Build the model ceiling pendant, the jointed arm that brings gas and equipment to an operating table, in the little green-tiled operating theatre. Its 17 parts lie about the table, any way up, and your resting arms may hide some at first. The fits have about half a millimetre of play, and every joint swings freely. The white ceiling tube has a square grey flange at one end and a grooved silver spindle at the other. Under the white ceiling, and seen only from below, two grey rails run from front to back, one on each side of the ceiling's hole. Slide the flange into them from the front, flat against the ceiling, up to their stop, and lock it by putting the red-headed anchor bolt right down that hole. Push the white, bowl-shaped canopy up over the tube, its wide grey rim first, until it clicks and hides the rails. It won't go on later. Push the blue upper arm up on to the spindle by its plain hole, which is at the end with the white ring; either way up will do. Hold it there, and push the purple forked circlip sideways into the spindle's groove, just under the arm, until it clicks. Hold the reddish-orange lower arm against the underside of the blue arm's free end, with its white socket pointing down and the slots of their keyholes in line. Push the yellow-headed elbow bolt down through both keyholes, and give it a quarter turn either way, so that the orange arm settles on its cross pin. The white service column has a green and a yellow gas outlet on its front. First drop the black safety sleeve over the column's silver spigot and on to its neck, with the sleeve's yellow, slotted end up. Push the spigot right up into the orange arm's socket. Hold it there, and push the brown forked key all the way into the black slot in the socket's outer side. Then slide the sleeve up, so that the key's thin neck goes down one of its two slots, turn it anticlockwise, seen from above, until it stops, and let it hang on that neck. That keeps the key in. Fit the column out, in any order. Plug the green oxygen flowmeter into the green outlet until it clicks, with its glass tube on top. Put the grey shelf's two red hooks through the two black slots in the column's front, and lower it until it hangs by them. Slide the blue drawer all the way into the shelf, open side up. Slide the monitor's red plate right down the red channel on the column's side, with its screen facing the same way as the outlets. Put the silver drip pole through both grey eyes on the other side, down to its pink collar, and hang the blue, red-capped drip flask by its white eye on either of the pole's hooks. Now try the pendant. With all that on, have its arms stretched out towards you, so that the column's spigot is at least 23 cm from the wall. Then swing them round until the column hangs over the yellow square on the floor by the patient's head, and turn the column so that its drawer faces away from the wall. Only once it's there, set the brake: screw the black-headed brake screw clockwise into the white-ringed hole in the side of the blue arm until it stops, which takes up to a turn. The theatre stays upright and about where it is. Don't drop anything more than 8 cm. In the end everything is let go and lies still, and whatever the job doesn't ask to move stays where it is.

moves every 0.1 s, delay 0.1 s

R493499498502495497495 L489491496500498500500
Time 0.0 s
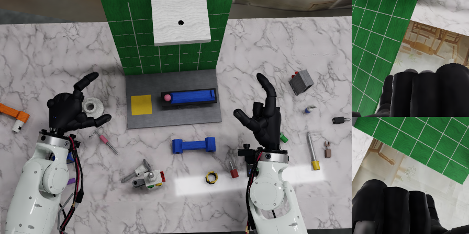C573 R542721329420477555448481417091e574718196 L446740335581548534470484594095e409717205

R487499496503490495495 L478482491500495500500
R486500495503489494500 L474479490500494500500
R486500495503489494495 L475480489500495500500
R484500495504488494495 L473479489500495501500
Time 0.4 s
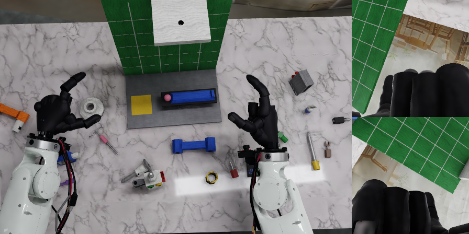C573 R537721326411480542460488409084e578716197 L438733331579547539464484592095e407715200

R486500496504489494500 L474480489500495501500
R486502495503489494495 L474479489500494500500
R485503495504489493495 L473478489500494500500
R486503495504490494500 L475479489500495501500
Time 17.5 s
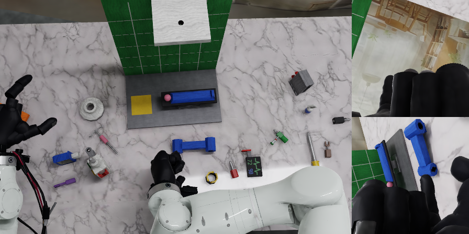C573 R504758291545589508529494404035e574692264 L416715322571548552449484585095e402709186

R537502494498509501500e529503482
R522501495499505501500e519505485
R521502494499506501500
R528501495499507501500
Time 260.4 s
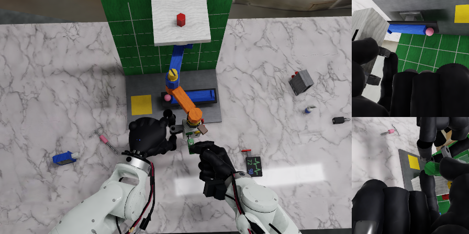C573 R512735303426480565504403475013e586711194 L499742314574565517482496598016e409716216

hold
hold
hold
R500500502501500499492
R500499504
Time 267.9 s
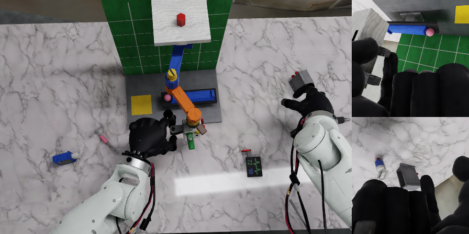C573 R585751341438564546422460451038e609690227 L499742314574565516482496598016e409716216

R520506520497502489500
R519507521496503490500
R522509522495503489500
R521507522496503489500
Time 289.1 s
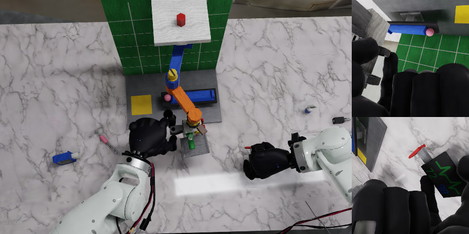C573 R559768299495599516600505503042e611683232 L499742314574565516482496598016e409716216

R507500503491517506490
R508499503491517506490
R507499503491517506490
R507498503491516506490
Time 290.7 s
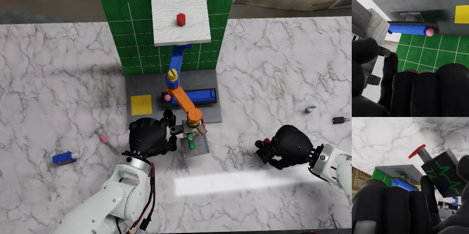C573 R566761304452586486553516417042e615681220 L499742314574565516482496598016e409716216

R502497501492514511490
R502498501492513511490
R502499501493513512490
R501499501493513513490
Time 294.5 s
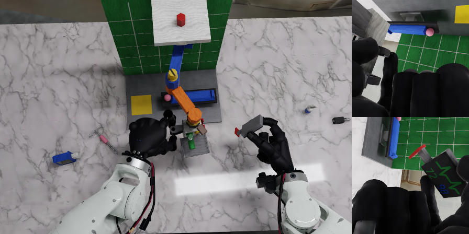C573 R548732313424466556477433429042e615683209 L499742314574565516482496598016e409716216

R480480503489506515490
R481482503488506514490
R481481503488507513490
R482483503488507511490
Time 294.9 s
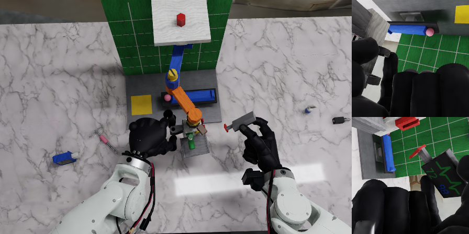C573 R541726314438465570485417446042e614685210 L499742314574565516482496598016e409716216

R481484503487507511490
R483486503486507510490
R484487502486507508490
R485490502485507507490
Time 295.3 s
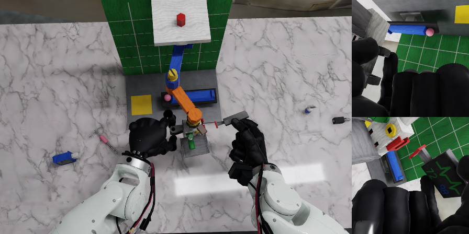C573 R535723314450475583492406467042e610691212 L499742314574565516482496598016e409716216

R485492502484507506490
R488493502485507505490
R490493502486507505490e478522518
R493494502492505503490e486513513
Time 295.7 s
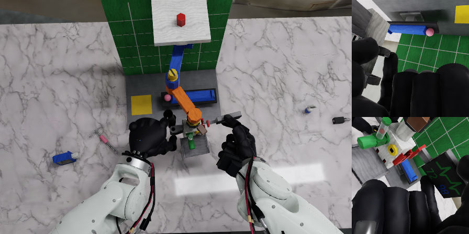C573 R530722314461494592497400492042e604699217 L499742314574565516482496598016e409716216

R497498503
R499505500
R500509500
R500509500
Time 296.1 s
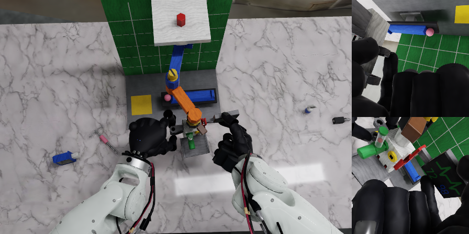C573 R529722315462494592498400493042e601701220 L499742314574565516482496598016e409716216

R500506499e505495502
R500503499e505495503
hold
hold
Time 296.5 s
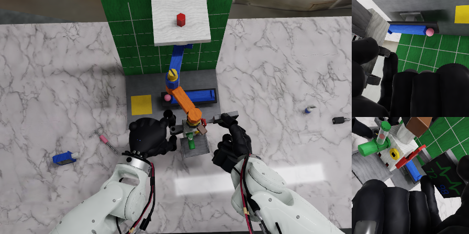C573 R529723315463494593498400493042e602701221 L499742314574565516482496598016e409716216

hold
R498501501498500500490
R496502502496500500490
R496501502
R498502501
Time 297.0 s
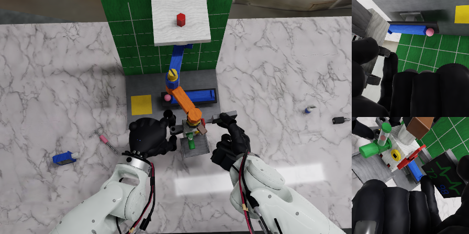C573 R528724315463497593498400496042e601701222 L499742314574565516482496598016e409716216

R500504500e505494503
R500506500e506493503
R500506500
R500506500
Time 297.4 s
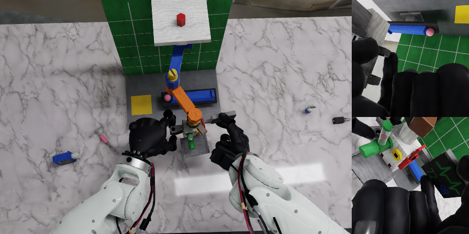C573 R528726315462497593498400496041e602700223 L499742314574565516482496598016e409716216

R501504500
R501503500
hold
hold
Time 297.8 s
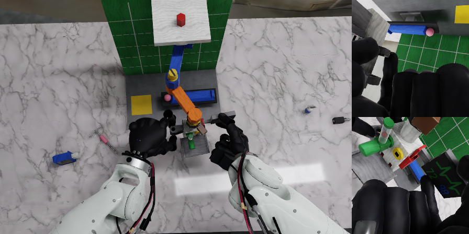C573 R528726316462497593498400496041e602700223 L499742314574565516482496598016e409716216

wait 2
R500505499501500500490
R500509499502501500490
R500511499502501500490
R500511499
R500509500501500500490
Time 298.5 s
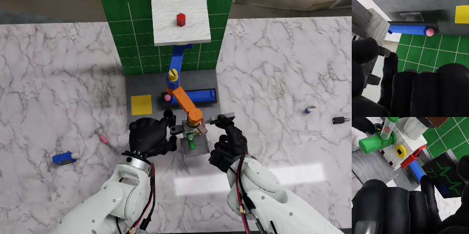C573 R528729316463494593498400493041e602700222 L499742314574565516482496598016e409716216

R501507500
R501506500
R500506500
R500507500
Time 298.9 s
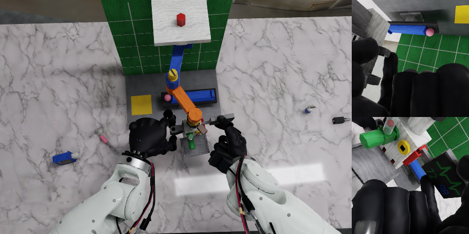C573 R528731316463493593498400491041e602701221 L499742314574565517482496598016e409716216

R501506499e502497502
R501505498e503497502
R501505498
R501505498
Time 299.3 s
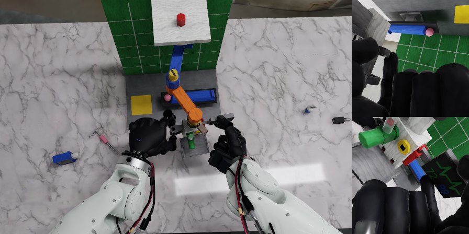C573 R528731316463492593499400491041e602700221 L499742314574565517482496598016e409716216

R501504498
R500504499
R500504499
R500504499
R500503498
R500502498
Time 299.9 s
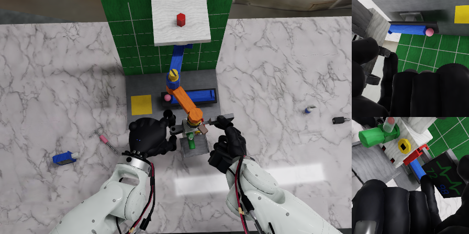C573 R528732316463493593498400492041e602700221 L499742314574565516482496598016e409716216

R500502499
R500502499
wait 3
R500501499499500500522
R500500499500500500522
R500499500500500500518
R500495503
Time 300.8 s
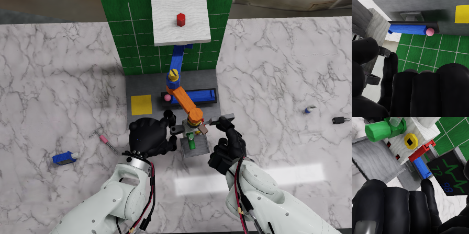C573 R528734315463495593498400494055e602700221 L499742314574565516482496598016e409716216

R500494503
R500496502
R499497502
R502498502501493501500
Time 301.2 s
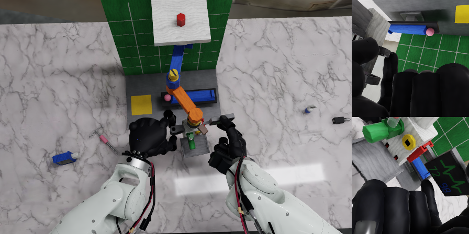C573 R528733315463494593498400493055e603698221 L499742314574565516482496598016e409716216

R505498502500485500500
R511501502499482498500
R510500503500482498500
R510500503500483499500
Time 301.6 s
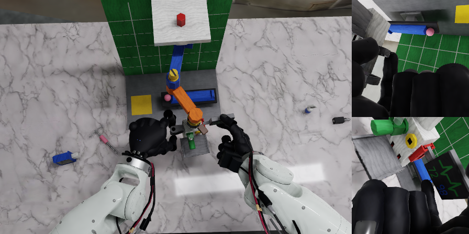C573 R529732316441494581500400493055e609691221 L499742314574565516482496598016e409716216

R509500503499483499500
R507501503499482498500
R507500504499482498500
R506501503499483499500
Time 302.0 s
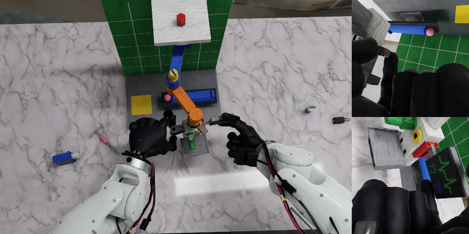C573 R531732316422496562501400494055e613684223 L499742314574565516482496598016e409716216

R506501503500483499500
R504502502499482499500
R504501503499482499500
R502501503499483499500
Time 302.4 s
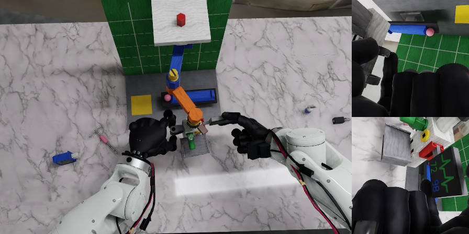C573 R531732316408497539501400495055e613682227 L499742314574565516482496598016e409716216

R501501502499483499500
R499501502499482499500
R499500503499482499500e496489527
R498500502499482499500e495486529
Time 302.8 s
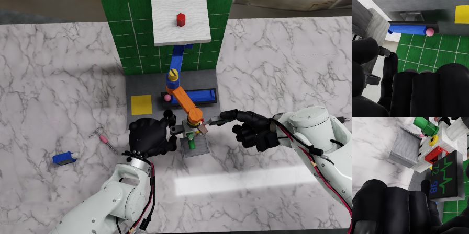C573 R530732316401497513502400496055e611681235 L499742314574565516482496598016e409716216

R498501502499482499500
R499501502499490499500
R501501503
R501502501
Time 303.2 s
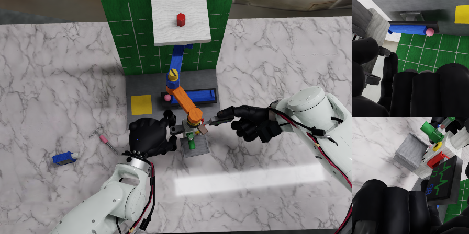C573 R530732317400498497502400497055e609678242 L499742314574565516482496598016e409716216

R501502500
hold
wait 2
R501500500501500500492
R501498499503499500492
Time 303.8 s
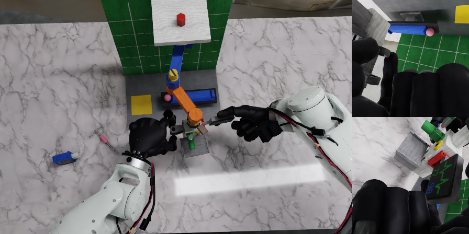C573 R530732317400499498501400497055e609678242 L499742314574565516482496598016e409716216

R500498499503499500460
R499499499501500500460
R500500500500500500464
R500499500500500501464
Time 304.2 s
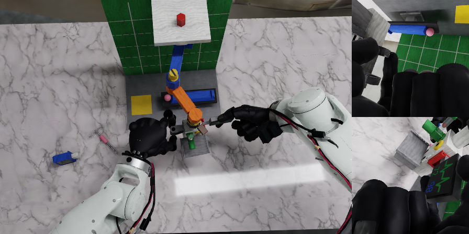C573 R530732317400499497501400494041e609678242 L499742314574565516482496598016e409716216

R500499500500500501464
R500500500500500500490
R500501500
R500501500500500498490
R500502500e502493502
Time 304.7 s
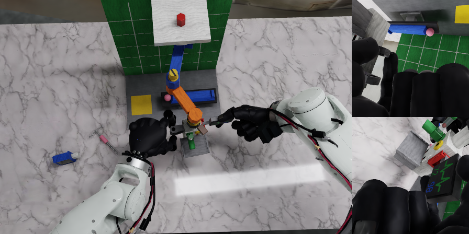C573 R530732317400500497500400495041e609677242 L499742314574565516482496598016e409716216

Re502493502
hold
hold
hold
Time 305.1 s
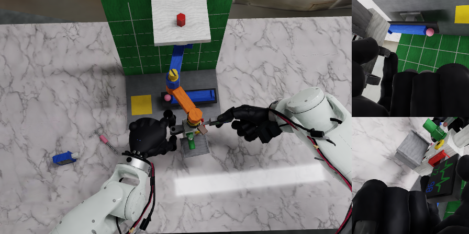C573 R530732317400501497500400494041e609676243 L499742314574565516482496598016e409716216

hold
L500500500500500500522
L500500500500500500522
L500500500500500500514
hold
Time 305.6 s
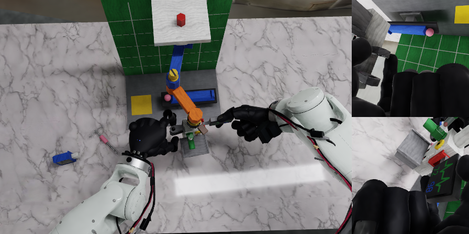C573 R530732317400501497499400494041e609676243 L499742314574565516482496598029e409716216

hold
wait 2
L493494499
L487488498
L476483497499500502500
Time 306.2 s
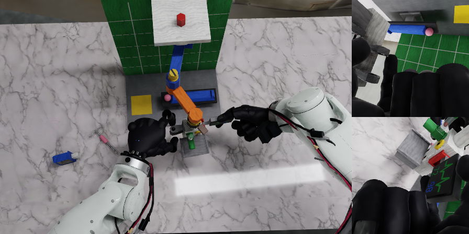C573 R530732317400501497499400494041e609676243 L497740313574565516482496598029e406714215

L470482495499500505500
L475485497500500504500
L479497498498499509500
Re502492502 L479507498496498515500
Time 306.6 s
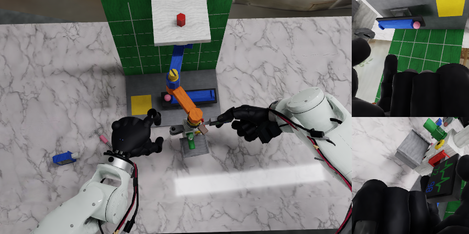C573 R530732317400501497499400494041e610676242 L486736311568572514481498598029e398710215

R500500498500504500490e505492496 L479508499497499518500
R501500495500507500490 L480509499496499518500
R499501490500512501490 L479509499496499518500
R498501487500515501490 L480508500496499518500
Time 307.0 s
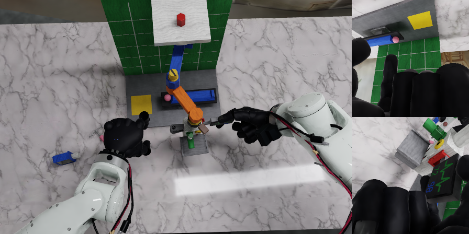C573 R531732316400500508499400494041e612674239 L477741310547588510479500598029e394705221

R497501485500516501490 L480509500496499518500
R497502485499516501490 L480509500496500518500
R496502485499516501490 L480510499496499518500e502497510
R495502486499516501490 L479511500496499518500e504501508
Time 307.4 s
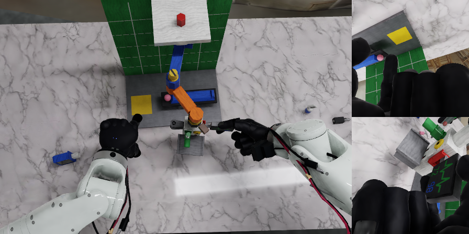C573 R530733311405499532499400494041e616673230 L468746310522598505477500597029e392702228

R494502486499516502490 L481512498495499517500
R494501486499516502490 L480511500496499517500
R493501486499517501490 L481511500496499518500
R492501486499517501490 L480512499496499518500
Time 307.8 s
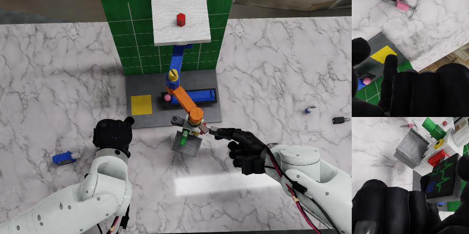C573 R529733307416498554499400494041e618672225 L459751309496600497475502597029e394701232

R491502486499516502490 L481512499496499518500
R491502486499516502490 L480513499495499518500
R489502486498516502490 L480512500495499518500
R488502487498516502490 L479512500496499518500
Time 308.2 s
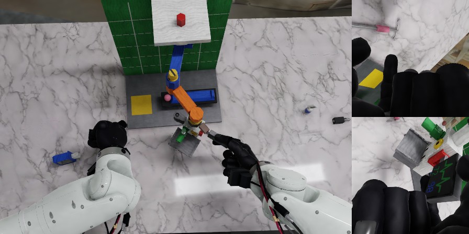C573 R526733303431496573498400494041e616675224 L451756308471595490473502596029e397702236

R487502488498516503490 L480512500496499518500
R487502489498516503490 L480513499495499518500
R488502490498515502490 L481511500496499517500
R489502491499513502490 L484510500497499514500e511508500
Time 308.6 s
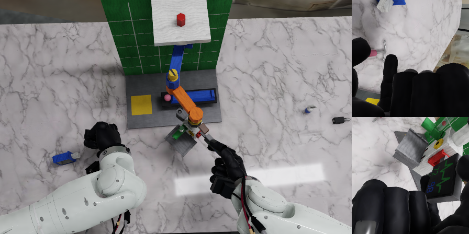C573 R523733300450496587499400495041e612684226 L442761307449584483470501596029e401703239

R490502493499510502490 L488508500497499511500e510509497
R493502495498505501490 L493506498498499506500
R496502496499503501490 L494504499499499505500
R498502497499503501490 L493504499498499506500
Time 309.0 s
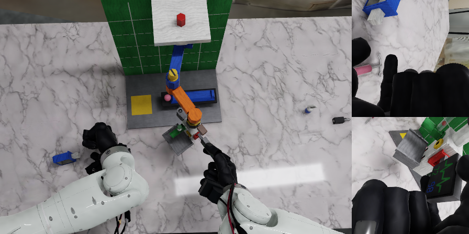C573 R520733299459495591500400495041e608690227 L438763307440577480469500595029e404705239

R497502497499503501490 L494505499498499506500
R497502498 L494503501499500505500e507508494
R497502498499502500490e497502507 L494503501499500505500e507509491
R498502498499503500490e496502507 L494505498498499505500
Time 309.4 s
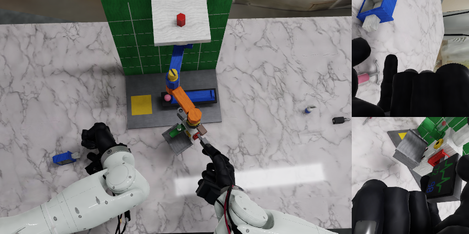C573 R520733298462495592500400495041e607692228 L435764307434572478469500595029e406707239

R498502498 L496504499499499504500
R499502498 L498502500
R499502499 Le502503496
R499502499 Le502503496
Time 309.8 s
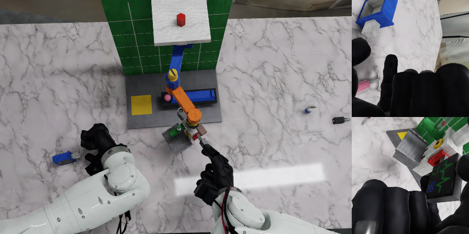C573 R519733298463495593500400495041e606692229 L434765307432569477468500595029e407708237

hold
hold
hold
L493508498500502501500
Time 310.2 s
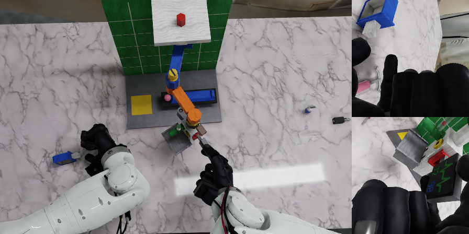C573 R519733298463495593500400495041e606692229 L434765306432569477468500595029e407709236

L485517496501504501500
L482521492500504501500
L484518492500503501500
L489513494e496503487
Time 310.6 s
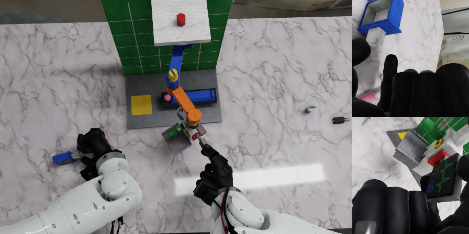C573 R519733298464495593500400495041e606692229 L429772305430569481473499596029e404709233

L491510496500501501500e498504488
L495506497500500500469
L498502499500500500469
L499500500500500500493
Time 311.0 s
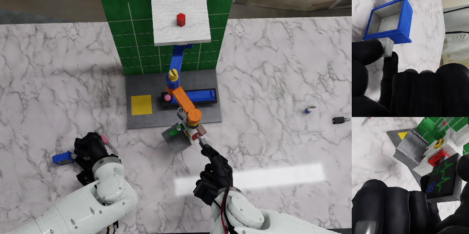C573 R519733298464495593500400495041e606692229 L427774304430569482474498597010e403709230

L499500500500500500495
L499500500500500500495
L499500500500500500495
L501489499
L503478499
L504471501
L504470502
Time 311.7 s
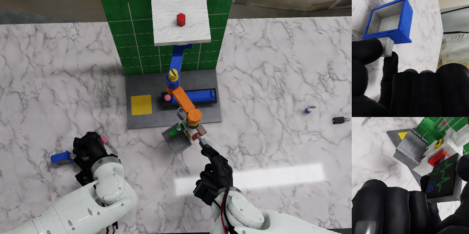C573 R519733298464495593500400495041e606692229 L428768303429568482474499597010e402708230

L503481502
L502493502e501502497
Le502503496
hold
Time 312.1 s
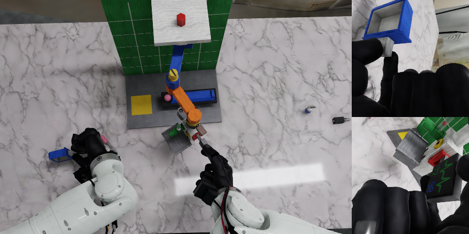C573 R519733298464495593500400495041e606692229 L428763304430569482474498597010e400707230

hold
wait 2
L503496500500502492495
L505493499499504484495
L503490499499504481495
